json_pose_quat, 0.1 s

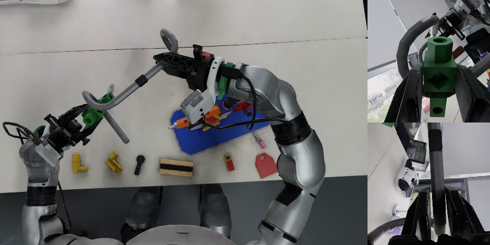R 364 45 334, 29 94 -19, 15 15 98, 12. L 275 178 279, 42 -81 41, -65 -58 -49, 26. Camera 176 -7 862, 15 2 -99, 3 -100 -1
{"right": {"position": [0.364, 0.045, 0.334], "rotation": [0.066, 0.154, 0.755, 0.634], "gripper": 0.012}, "left": {"position": [0.275, 0.178, 0.279], "rotation": [0.221, 0.367, -0.401, 0.810], "gripper": 0.026}}

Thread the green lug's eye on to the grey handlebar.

{"right": {"position": [0.356, 0.043, 0.331], "rotation": [0.033, 0.178, 0.781, 0.598], "gripper": 0.000}, "left": {"position": [0.264, 0.174, 0.275], "rotation": [0.152, 0.332, -0.463, 0.807], "gripper": 0.000}}
